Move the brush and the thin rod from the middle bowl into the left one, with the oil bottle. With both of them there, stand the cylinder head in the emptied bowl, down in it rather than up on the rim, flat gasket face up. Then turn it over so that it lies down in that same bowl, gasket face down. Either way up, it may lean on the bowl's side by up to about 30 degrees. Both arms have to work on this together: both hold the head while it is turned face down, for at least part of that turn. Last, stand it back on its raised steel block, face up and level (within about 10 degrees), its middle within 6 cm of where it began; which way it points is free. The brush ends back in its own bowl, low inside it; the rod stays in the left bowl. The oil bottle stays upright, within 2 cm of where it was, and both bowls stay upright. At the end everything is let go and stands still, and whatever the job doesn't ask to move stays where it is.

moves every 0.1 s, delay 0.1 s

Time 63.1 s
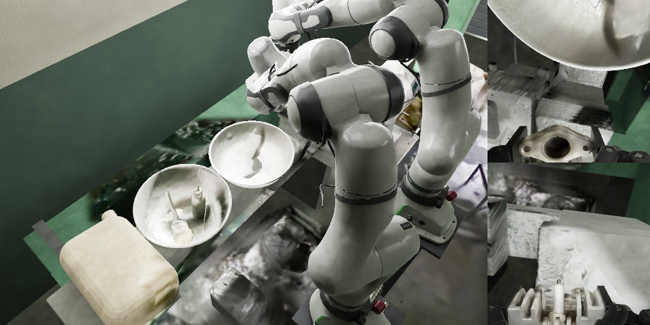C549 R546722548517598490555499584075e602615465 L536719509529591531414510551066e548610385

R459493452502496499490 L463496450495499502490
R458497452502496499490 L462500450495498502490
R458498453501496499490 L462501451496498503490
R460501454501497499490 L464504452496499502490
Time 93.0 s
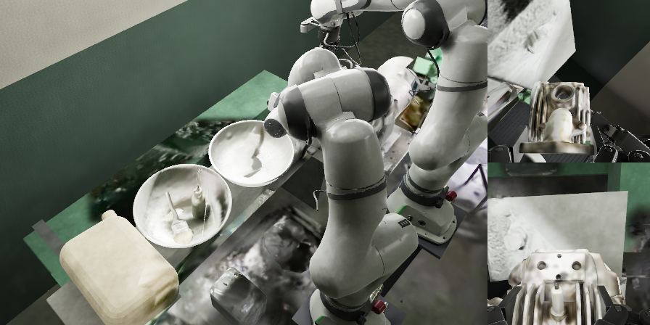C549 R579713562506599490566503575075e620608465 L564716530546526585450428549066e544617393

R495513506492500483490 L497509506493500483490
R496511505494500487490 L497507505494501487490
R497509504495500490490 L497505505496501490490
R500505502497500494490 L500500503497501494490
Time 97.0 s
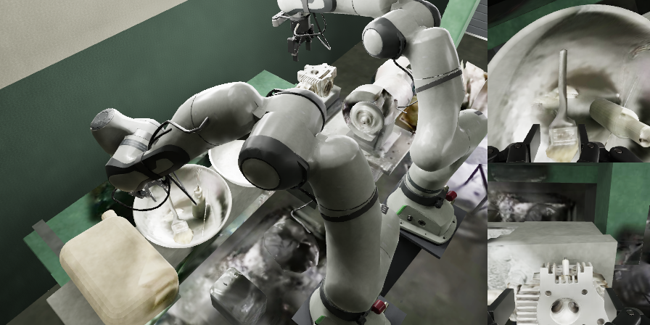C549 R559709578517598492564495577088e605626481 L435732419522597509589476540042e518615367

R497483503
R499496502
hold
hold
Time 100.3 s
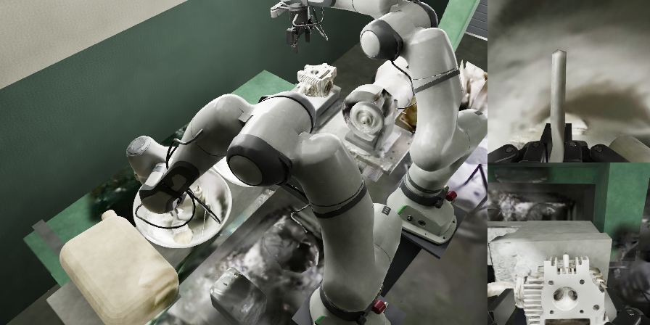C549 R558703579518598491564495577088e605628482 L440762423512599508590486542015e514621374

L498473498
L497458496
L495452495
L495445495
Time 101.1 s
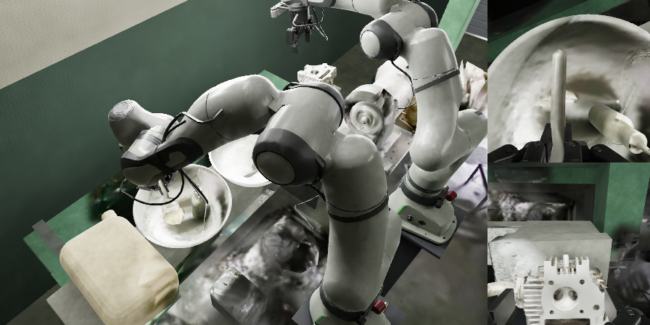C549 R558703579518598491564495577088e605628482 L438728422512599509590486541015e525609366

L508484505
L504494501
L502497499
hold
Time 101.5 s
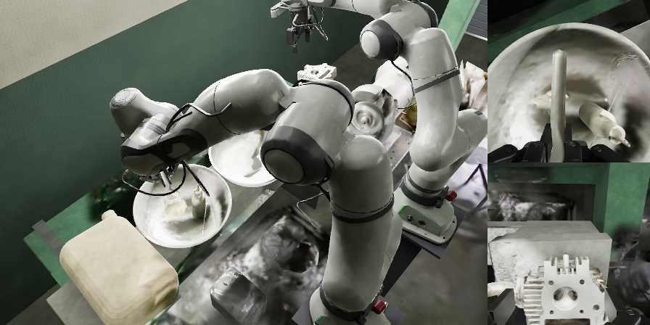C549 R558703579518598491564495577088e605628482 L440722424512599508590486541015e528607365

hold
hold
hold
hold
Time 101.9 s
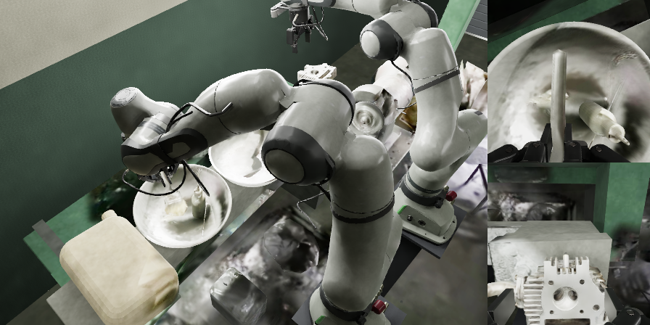C549 R558703579518598491564495577088e605628482 L441722424512599508590486541015e529607365

hold
L505500505499501500490
L510500511
L523501524499502500490
L532501531500503500490
L541501540499504500490
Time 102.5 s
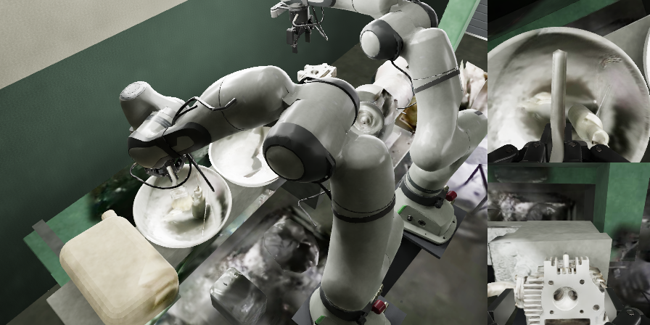C549 R558703579518598491564495577088e605628482 L447722431513599506591486539015e530607366

L545501544499504500490
L546501547499505500490
L546502546499505500490
L544501545499504500490
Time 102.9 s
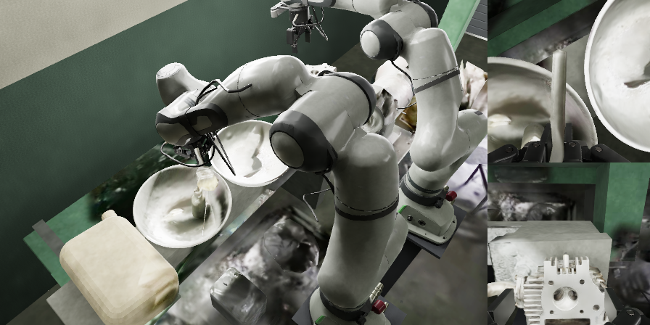C549 R558703579518598491564495577088e605628482 L467722450513599504593486533015e535606370

L544502547499504500490
L544502547499504500490
L545503546498504500490
L542512542499504499490
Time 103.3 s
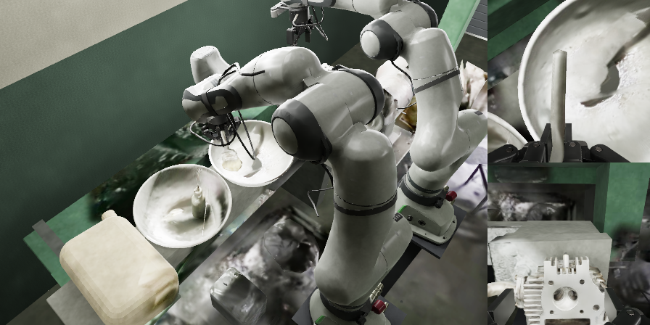C549 R558703579518598491564495577088e605628482 L487723469513599502595487527015e538608377

L539522539499503499490
L528540526499502500490
L520550517
L511555507
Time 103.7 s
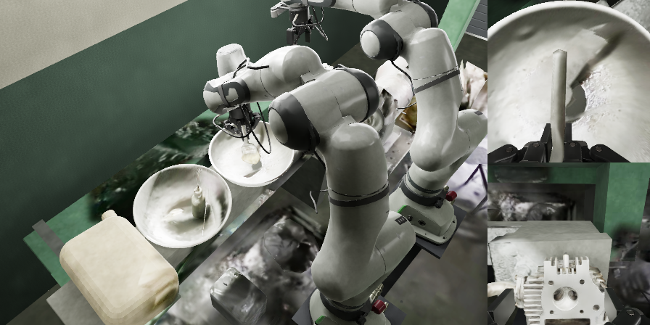C549 R558703579518598491564495577088e605628482 L502734482514599499596486523015e538614386

L506554503
L504546501
L505540501
L503528501
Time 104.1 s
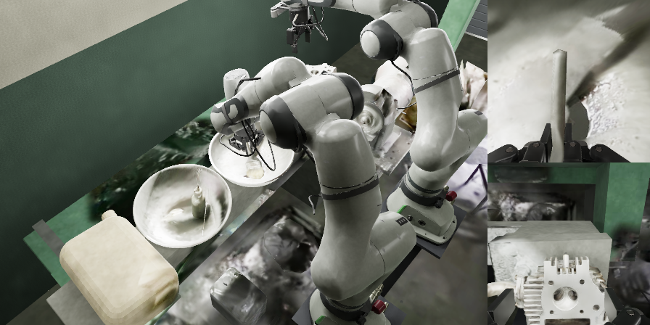C549 R558703579518598491564495577088e605628482 L506755483514599499596486523015e534621393

L501521501
L499511501
L500506501
L499503501500500500524
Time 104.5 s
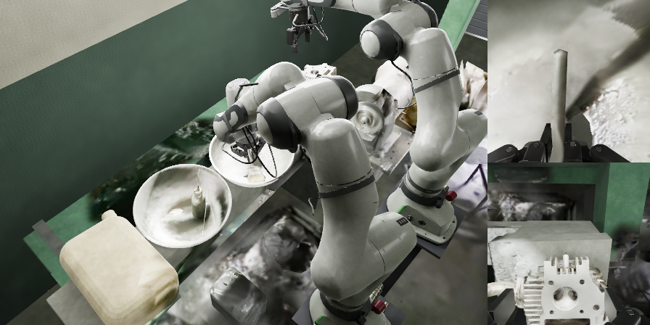C549 R558703579518598491564495577088e605628482 L507762483514599499596486523015e533625396

L499503501500500500524
L499503501500500500524
L499502501501500500516
L499501501501500500508
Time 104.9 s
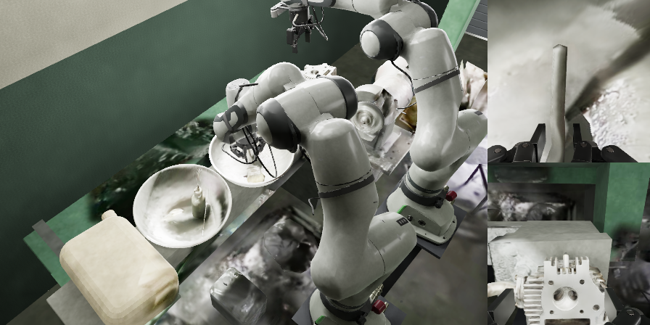C549 R558703579518598491564495577088e605628482 L507763483514599499596486523035e533625396

hold
hold
hold
L500496500
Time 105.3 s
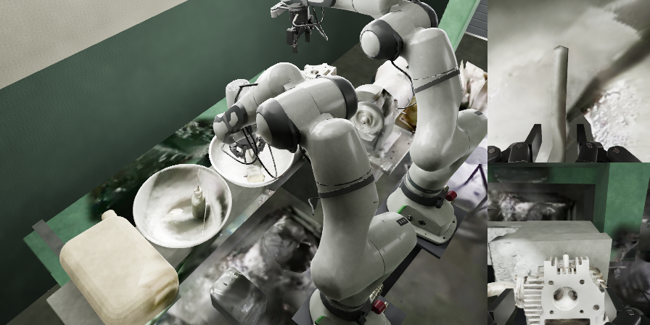C549 R558703579518598491564495577088e605628482 L506763483514599500596486523039e533625396

L499492500
L497476500500500500504
L495464499
L493448499499500500518
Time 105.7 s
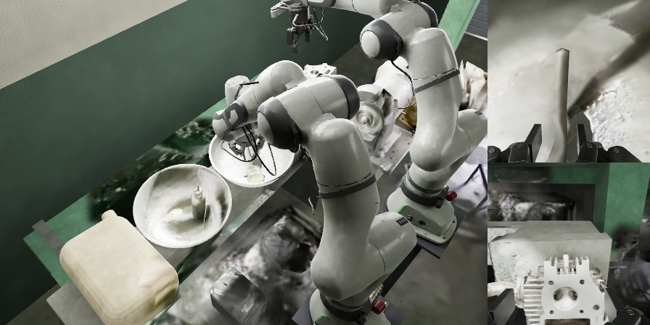C549 R558703579518598491564495577088e605628482 L505758484514599500596487523041e534623394

L493442499499500499515
L493436499500501499529
L492435498500501499520
L493443498499500500523
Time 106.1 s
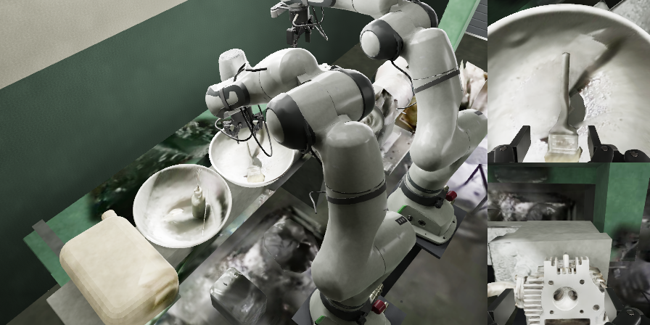C549 R558703579518598491564495577088e605628482 L502733484514599500597486522065e537614387

L494451499499500500515
L496468500500500500515
L497479499500500500510
L499492499
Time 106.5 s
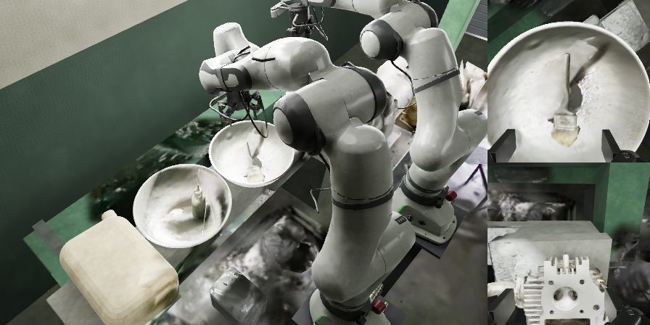C549 R558703579518598491564495577088e605628482 L499715484514599500597486522087e540610382

L501498500
hold
hold
hold
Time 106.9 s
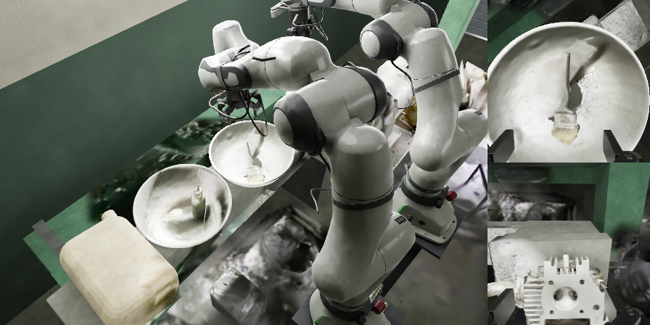C549 R558703579518598491564495577088e605628482 L499714484514599500597486522088e540610381

hold
hold
hold
hold
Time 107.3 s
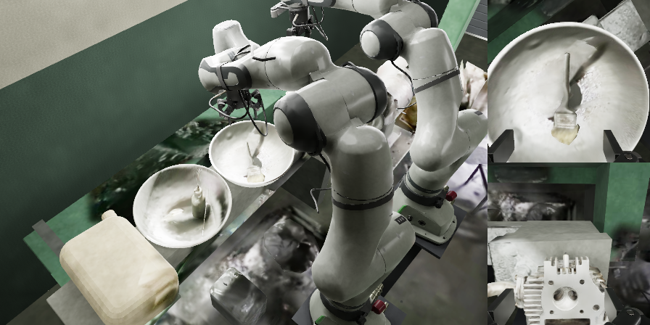C549 R558703579518598491564495577088e605628482 L499714484514599500597486522088e540610381

hold
hold
hold
hold
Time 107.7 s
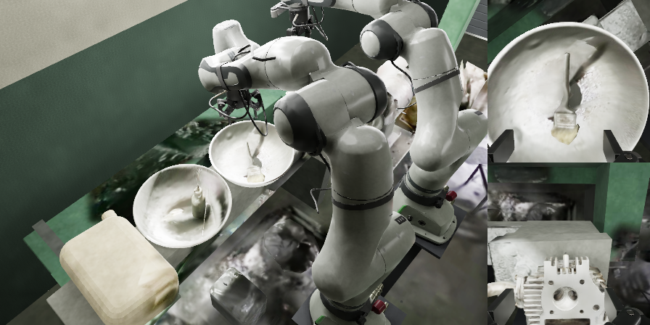C549 R558703579518598491564495577088e605628482 L499714484514599500597486522088e540610381

hold
hold
hold
hold
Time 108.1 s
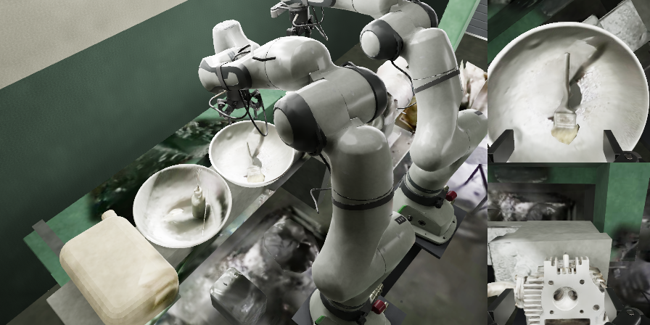C549 R558703579518598491564495577088e605628482 L499714484514599500597486522088e540610381

done
